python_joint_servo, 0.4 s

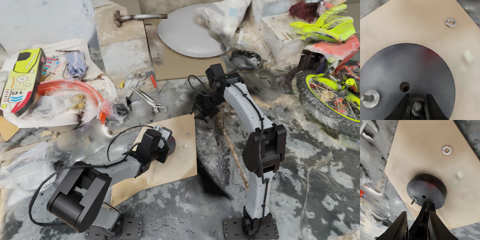R joints 17 117 112 -71 -26 62, 402 -46 173, 8 49 -87, -64 -64 -43, 21. L joints -28 83 31 7 0 -1, 315 81 57, 63 -34 -70, -46 -89 1, 15. Camera -133 35 907, 57 -2 -82, 0 -100 3
right.servo_j([0.302, 2.037, 1.956, -1.237, -0.462, 1.080])
right.gripper.move(0.021)
left.servo_j([-0.493, 1.441, 0.538, 0.126, -0.001, -0.020])
left.gripper.move(0.015)

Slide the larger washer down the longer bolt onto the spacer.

right.gripper.move(0.022)
left.servo_j([-0.493, 1.438, 0.544, 0.114, 0.000, -0.003])
left.gripper.move(0.030)
